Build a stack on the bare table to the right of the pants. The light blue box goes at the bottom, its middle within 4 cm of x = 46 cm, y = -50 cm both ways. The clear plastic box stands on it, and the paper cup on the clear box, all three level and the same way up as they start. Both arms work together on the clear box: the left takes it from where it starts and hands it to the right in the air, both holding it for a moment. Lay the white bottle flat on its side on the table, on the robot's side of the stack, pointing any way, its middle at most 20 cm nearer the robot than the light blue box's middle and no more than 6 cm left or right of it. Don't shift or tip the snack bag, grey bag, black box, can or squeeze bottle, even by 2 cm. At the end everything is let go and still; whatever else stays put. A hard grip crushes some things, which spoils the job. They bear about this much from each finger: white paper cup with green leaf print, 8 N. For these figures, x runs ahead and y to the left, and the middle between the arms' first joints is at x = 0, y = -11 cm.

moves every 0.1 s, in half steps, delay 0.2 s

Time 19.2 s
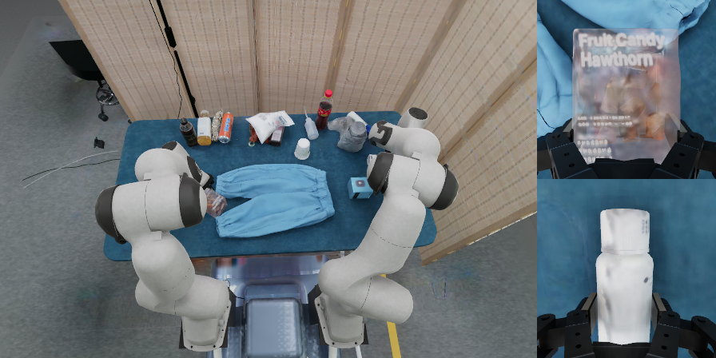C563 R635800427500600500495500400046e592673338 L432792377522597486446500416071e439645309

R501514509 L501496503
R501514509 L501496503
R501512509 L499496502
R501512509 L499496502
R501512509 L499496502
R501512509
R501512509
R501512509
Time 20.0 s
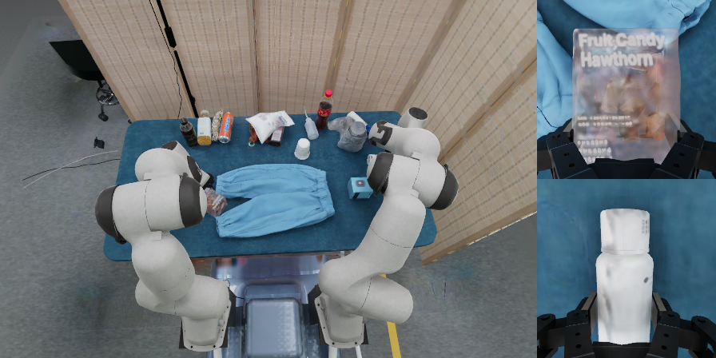C563 R635800428500600500495500400046e592673338 L432792378522597486446500416071e439645309

R501512509
R501512509
R501512509
R501512509
R499484504 L504470500
R496456499 L509444499
R492408488 L521398502
R489360479 L533360504500496500490
R473328447 L570354507503486499490
R458316413498498499490 L604366508504480500490
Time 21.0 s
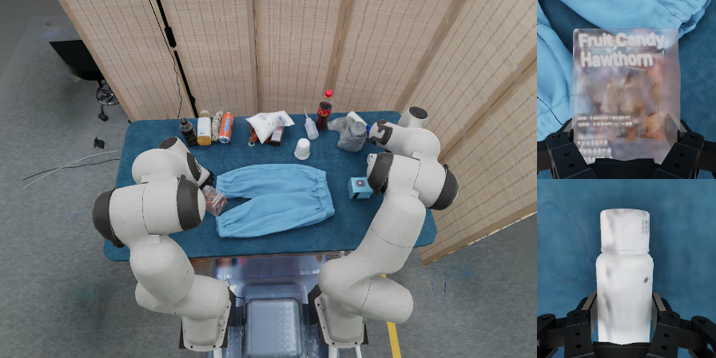C563 R635796428500600500495500400046e590669335 L433784379521596485446499416071e439643303

R437354369 L638410508502474501490
R420400333496496500490 L659450505499470502490
R410444309494494500490 L665484505499468502490
R410472305496492499490 L666500508500466500490
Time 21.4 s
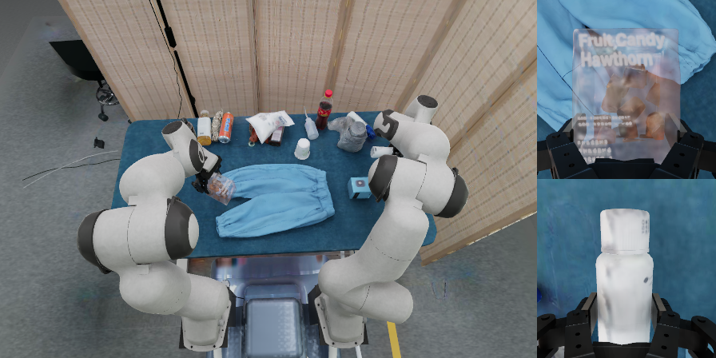C563 R630775420499600501495501400046e586657324 L450766383523597489456501410071e439639292

R413484308500492496490 L665504516503462499490
R414484311500492496490 L661504521501462498490
R415480313500492494490 L661508527501460498490
R416476316502492494490 L661510532501462498490
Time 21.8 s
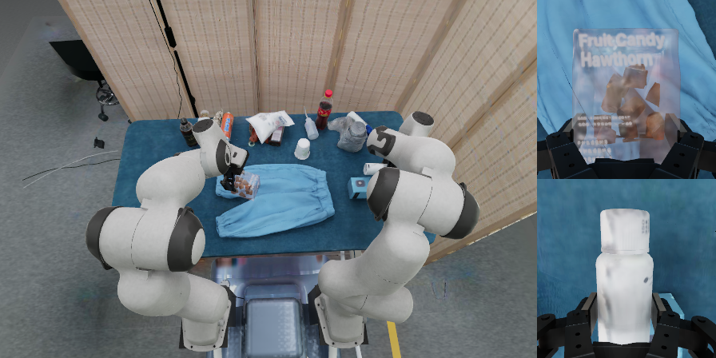C563 R617776396497600499497499400046e578645308 L475764383524597493472500404071e443639291

R418478321502492494490 L663510539501462498490
R420484324504492495490 L665512539501462498490
R435516355505492493490 L647512537501466498490
R450546389505492493490 L628514536501470498490
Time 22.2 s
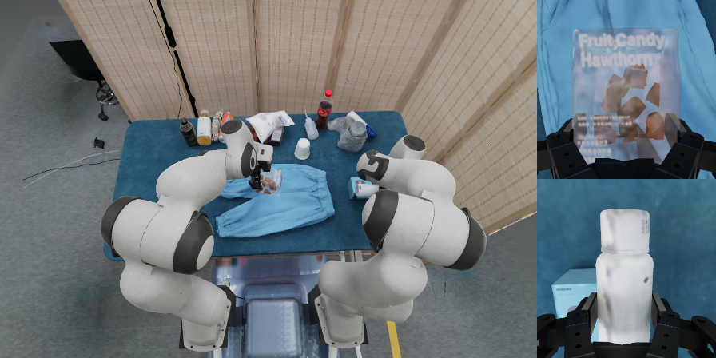C563 R607776375497600498499498400046e573640294 L495763385525597497487501401071e447640293

R469576430502494494490 L581516529500480500490
R485594460500494496490 L542514525500488500490
R496588483500496496490 L514514520502494501490
R501582496 L502512516
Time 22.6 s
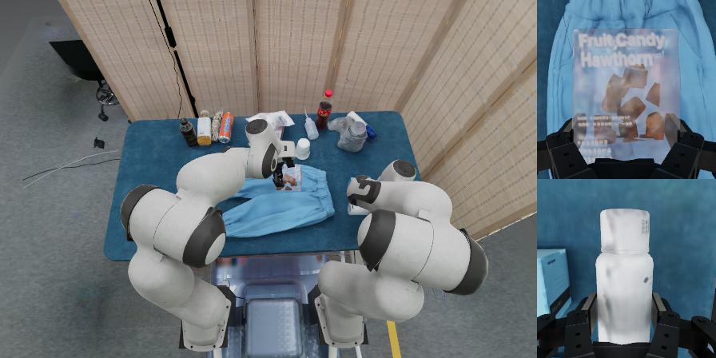C563 R600783360498600500501500400046e569638286 L513763388526597500500500400071e453642298

R502566501 L501510513
R502552501 L502508511
R502536505 L503510510
R502524507 L503508508
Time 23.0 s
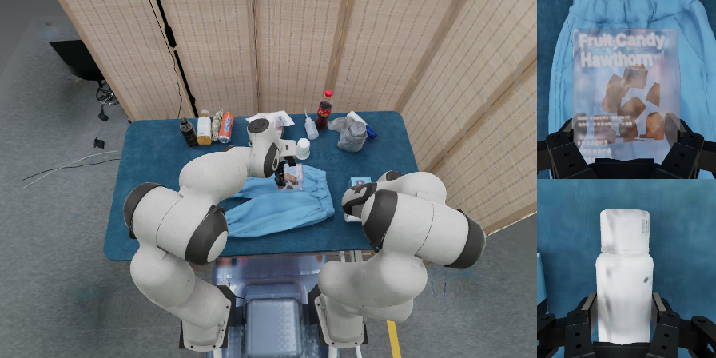C563 R599795358499600500501500400046e573640296 L514763389526597500501500400071e454642299

R501512509 L503506503
R499504508 L504502501
R499500508
R498498506
